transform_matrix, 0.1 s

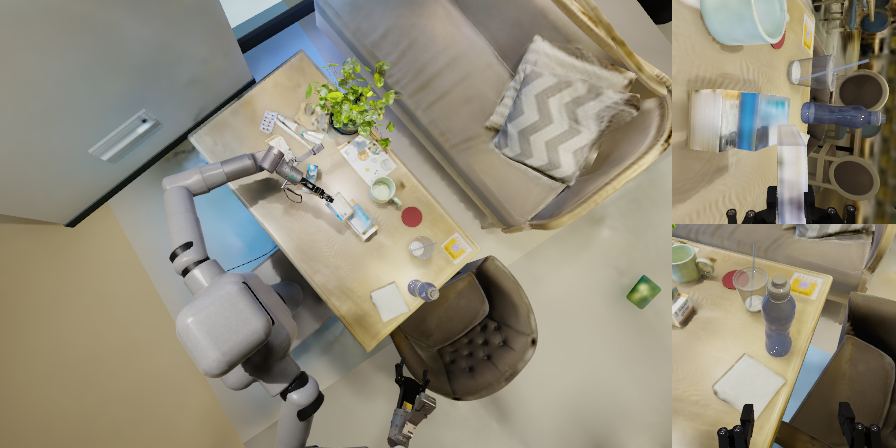R 253 -447 307, 75 29 -59, 35 -94 -1, 70. L 434 154 163, 28 -86 -42, 9 -42 90, 22. Camera 275 -44 1366, 10 9 -99, 74 -67 1
right matrix: 0.553 0.354 0.754 0.253 0.204 -0.935 0.290 -0.447 0.808 -0.007 -0.589 0.307; gripper: 0.070
left matrix: 0.956 0.091 0.277 0.434 0.290 -0.416 -0.862 0.154 0.037 0.905 -0.424 0.163; gripper: 0.022

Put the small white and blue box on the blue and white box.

left matrix: 0.975 0.042 0.217 0.457 0.215 -0.416 -0.883 0.118 0.053 0.908 -0.415 0.176; gripper: 0.016
